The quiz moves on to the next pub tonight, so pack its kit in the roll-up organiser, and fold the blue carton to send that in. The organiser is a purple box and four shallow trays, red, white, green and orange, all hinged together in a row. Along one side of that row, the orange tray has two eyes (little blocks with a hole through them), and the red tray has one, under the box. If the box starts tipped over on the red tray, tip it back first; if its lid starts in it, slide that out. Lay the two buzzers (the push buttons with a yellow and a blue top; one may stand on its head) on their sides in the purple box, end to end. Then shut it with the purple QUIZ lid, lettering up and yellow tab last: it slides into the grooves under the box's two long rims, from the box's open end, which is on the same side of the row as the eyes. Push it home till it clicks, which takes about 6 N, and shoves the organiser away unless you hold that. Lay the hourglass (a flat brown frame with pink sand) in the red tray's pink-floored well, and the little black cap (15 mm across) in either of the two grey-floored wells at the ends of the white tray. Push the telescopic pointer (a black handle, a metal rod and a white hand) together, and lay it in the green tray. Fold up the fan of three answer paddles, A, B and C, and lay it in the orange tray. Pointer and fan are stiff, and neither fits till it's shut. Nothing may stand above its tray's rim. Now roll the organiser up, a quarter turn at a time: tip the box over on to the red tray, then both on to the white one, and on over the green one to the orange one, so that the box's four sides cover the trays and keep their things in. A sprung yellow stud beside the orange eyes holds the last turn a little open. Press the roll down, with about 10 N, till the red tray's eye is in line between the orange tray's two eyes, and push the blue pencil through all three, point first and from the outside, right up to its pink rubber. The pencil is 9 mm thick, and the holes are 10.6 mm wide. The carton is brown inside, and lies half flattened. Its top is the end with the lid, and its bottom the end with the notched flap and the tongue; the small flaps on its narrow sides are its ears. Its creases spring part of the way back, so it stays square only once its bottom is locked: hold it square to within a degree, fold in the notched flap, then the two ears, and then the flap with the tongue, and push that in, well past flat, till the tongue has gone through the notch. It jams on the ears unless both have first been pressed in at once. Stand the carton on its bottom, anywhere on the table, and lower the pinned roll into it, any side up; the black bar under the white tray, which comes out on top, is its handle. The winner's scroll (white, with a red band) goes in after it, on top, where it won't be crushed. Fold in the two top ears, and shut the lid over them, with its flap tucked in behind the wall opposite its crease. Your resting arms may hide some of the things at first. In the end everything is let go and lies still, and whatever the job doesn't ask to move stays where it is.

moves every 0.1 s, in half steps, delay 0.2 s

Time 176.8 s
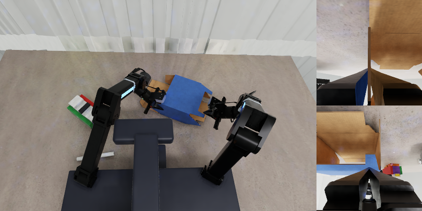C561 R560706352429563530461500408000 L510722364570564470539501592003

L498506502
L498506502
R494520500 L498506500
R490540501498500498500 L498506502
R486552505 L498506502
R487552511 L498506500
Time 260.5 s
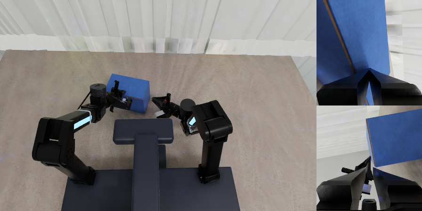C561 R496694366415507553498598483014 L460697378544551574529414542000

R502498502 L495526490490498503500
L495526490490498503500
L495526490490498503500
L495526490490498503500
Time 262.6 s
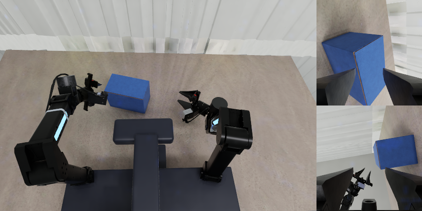C561 R528689365417506555496599484060 L433683371533564569527423558051

L480480501
L486484499502500500500
L488486499
L488484501
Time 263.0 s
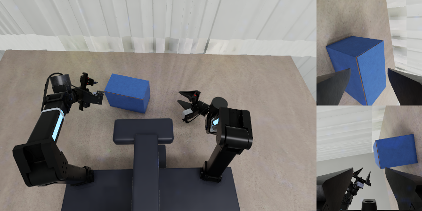C561 R528688365416506555497599484060 L428682370531565569527424559059

L488482501
L488484501504502500500
L494488502
L500488504
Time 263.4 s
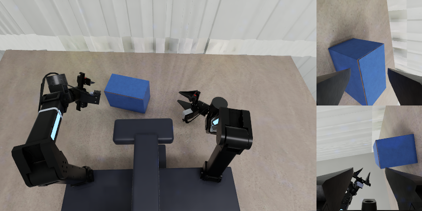C561 R528688365416506554497599484060 L425681370530565569526424560059

L502488504
L502488504
L502488504
L502490504
L502492502
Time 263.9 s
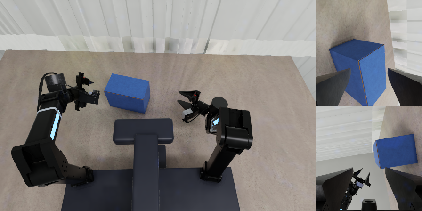C561 R528688365416506554497599484060 L424680370530565569526424560059

L502494502
L500496502
hold
hold
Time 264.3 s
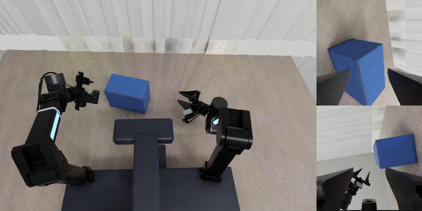C561 R528688365416506554497599484060 L425680370531565570527424559059

hold
hold
hold
hold
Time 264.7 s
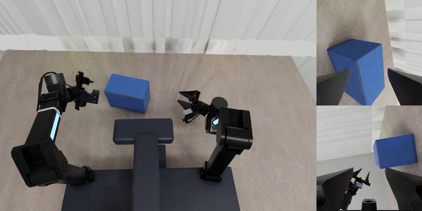C561 R528688365416506554497599484060 L425679370531564570527423558059

hold
hold
hold
hold
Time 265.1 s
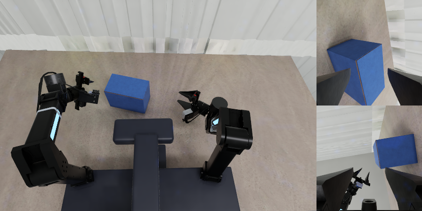C561 R528688365416506554497599484060 L425679370531564570527423558059

hold
hold
hold
hold
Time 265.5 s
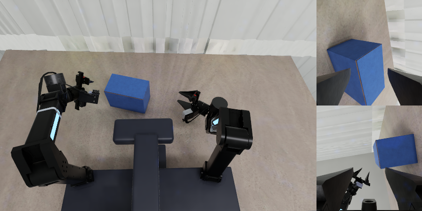C561 R528688365416506554497599484060 L425679370531564570527423558059

done
